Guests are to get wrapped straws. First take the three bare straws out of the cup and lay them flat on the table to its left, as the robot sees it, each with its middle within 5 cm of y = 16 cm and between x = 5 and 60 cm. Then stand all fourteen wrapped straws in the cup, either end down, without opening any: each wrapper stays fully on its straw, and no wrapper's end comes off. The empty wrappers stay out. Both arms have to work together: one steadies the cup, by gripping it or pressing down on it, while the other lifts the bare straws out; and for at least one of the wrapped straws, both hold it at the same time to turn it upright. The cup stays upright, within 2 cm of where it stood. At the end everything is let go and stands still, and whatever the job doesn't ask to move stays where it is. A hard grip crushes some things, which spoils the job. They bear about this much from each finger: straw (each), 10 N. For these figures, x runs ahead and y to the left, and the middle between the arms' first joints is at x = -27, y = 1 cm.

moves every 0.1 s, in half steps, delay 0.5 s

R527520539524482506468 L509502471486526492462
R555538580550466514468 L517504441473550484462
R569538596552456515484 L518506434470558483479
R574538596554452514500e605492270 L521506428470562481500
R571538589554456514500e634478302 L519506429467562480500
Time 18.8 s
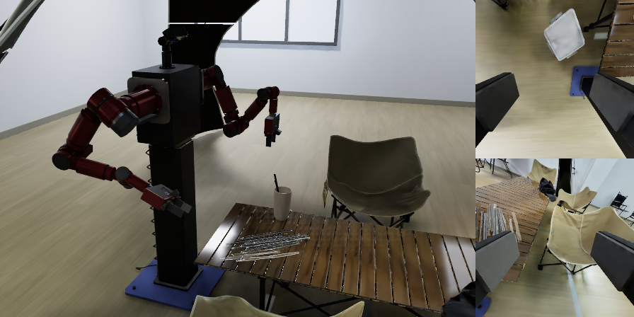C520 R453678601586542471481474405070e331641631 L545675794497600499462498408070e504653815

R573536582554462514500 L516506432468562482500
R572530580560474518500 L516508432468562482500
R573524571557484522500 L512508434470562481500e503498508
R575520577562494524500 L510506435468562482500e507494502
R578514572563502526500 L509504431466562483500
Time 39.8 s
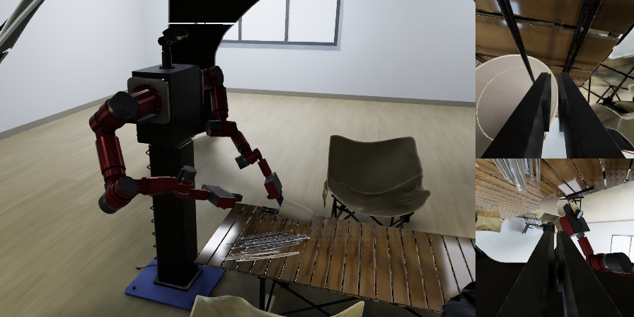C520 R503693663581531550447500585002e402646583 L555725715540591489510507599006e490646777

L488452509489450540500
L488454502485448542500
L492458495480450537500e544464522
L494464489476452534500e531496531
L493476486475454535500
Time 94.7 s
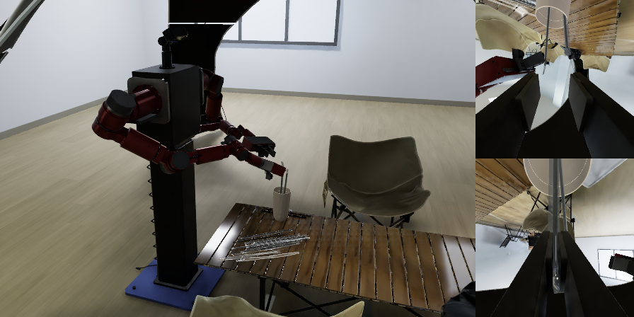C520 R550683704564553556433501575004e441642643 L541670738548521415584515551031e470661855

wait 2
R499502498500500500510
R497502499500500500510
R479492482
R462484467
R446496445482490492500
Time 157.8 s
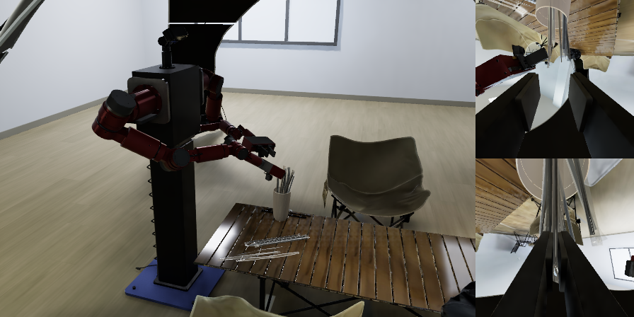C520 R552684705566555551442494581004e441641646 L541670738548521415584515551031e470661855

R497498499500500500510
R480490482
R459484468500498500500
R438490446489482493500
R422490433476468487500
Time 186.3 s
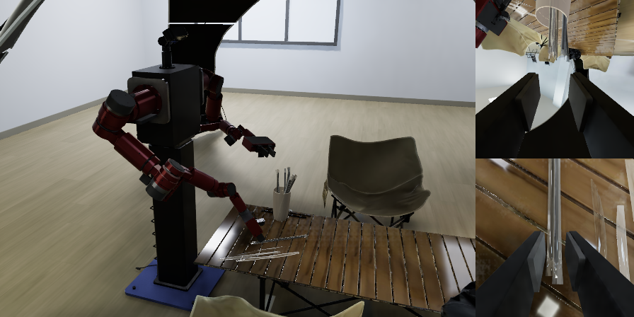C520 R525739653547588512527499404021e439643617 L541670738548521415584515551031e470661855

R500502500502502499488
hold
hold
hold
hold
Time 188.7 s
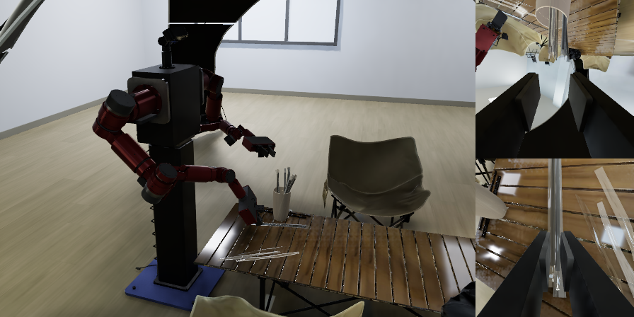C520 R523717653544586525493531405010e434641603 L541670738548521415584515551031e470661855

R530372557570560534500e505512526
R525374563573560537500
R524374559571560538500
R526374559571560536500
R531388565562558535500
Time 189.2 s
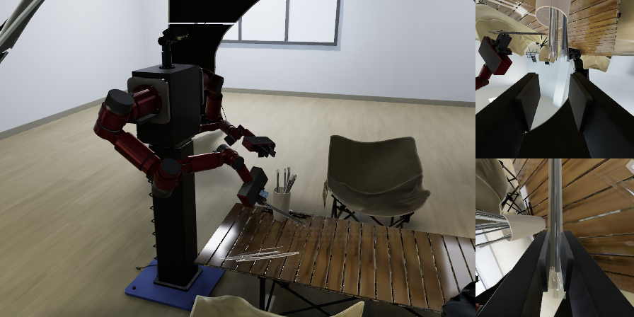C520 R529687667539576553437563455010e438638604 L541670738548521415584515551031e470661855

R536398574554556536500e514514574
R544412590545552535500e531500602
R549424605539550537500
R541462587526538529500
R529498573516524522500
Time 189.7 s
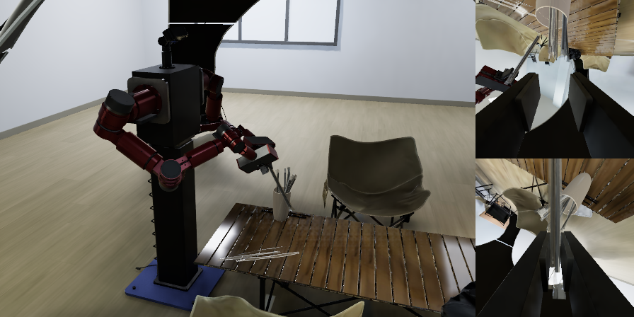C520 R537655682553551567416537539010e441640615 L541670738548521415584515551031e470661855

R515552541507514514500
R503588520500504506500e479524535
R498612505498500507500
R498612505
R499602503497500503500
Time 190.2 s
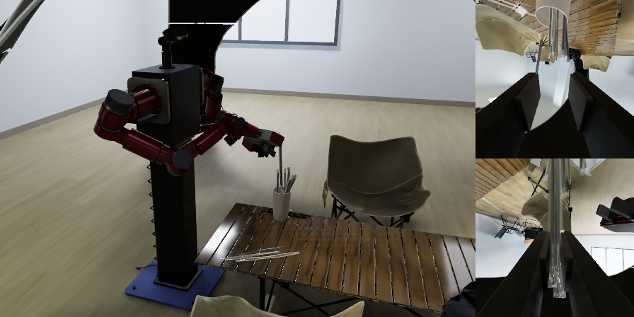C520 R548646702564551558433500574010e445639633 L541670738548521415584515551031e470661855

R497592503498500505500
R497570503
R498554501
R498534501
R498520501499500503500
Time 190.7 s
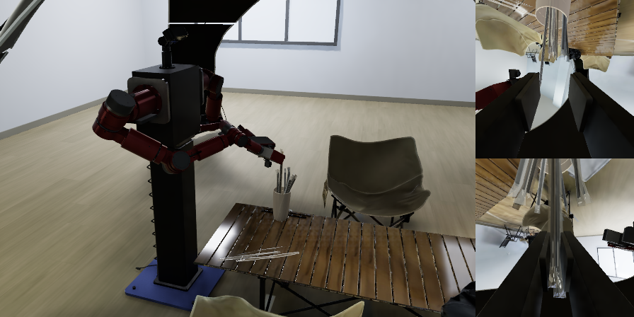C520 R549671703562554557433498574010e442642640 L541670738548521415584515551031e470661855

R498508501498500501510
R498500501497500499510
R485494488
R475490477
R461488463
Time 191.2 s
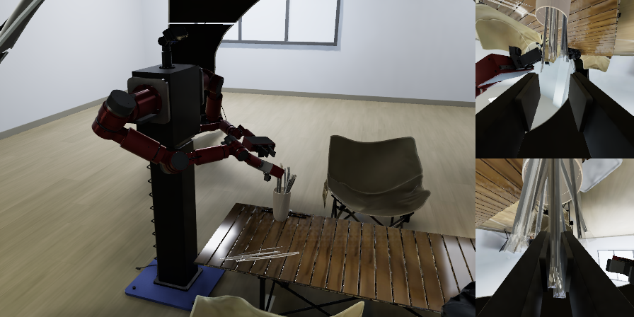C520 R548684704561555557433497575013e439644641 L541670738548521415584515551031e470661855

R450482452
R443484444
R437486440
R440490441
R443490444
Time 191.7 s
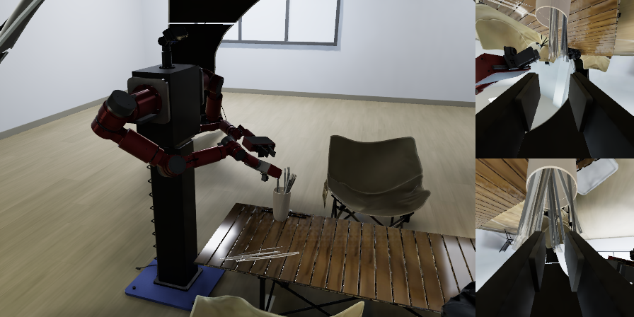C520 R541681698561556556433498574020e434649636 L541670738548521415584515551031e470661855

R460494461
R476498477
R490498489
R499500496
hold
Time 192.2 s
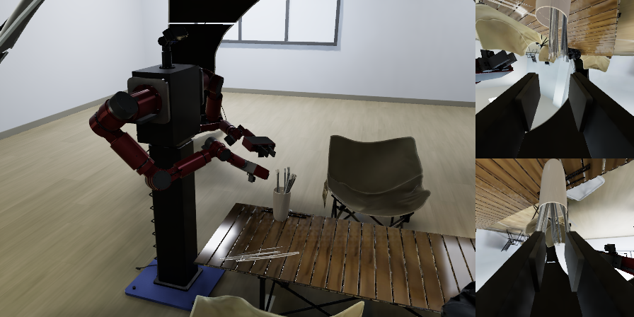C520 R527677685561556556433498574020e423657627 L541670738548521415584515551031e470661855

hold
hold
hold
hold
hold
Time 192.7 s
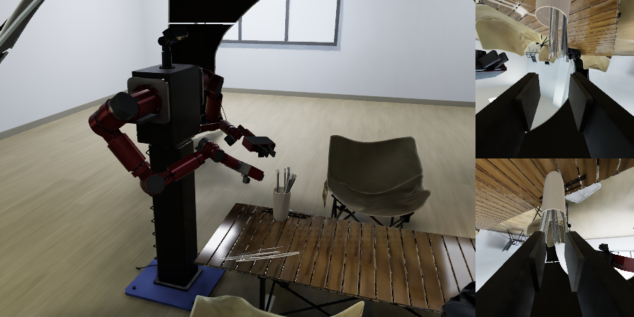C520 R524676682561556556433498574020e419659624 L541670738548521415584515551031e470661855

hold
hold
hold
hold
hold
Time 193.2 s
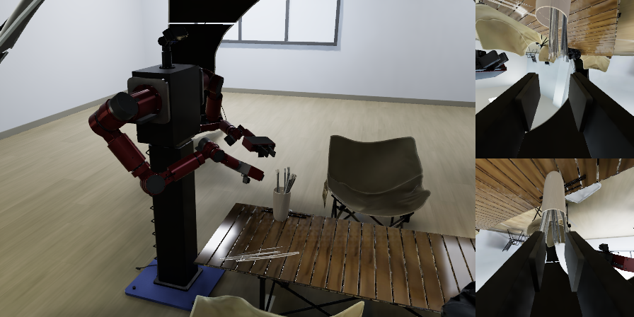C520 R524676682561556556433498574020e419659624 L541670738548521415584515551031e470661855

hold
hold
hold
hold
hold
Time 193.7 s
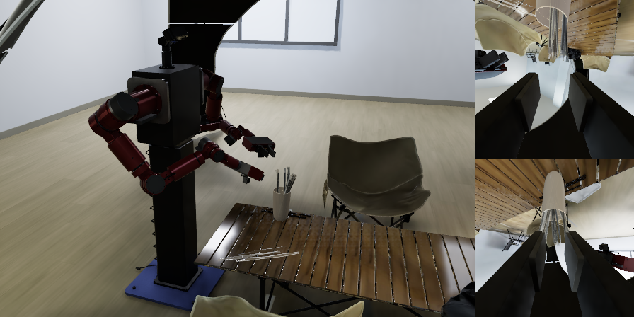C520 R524676682561556556433498574020e419659624 L541670738548521415584515551031e470661855

done
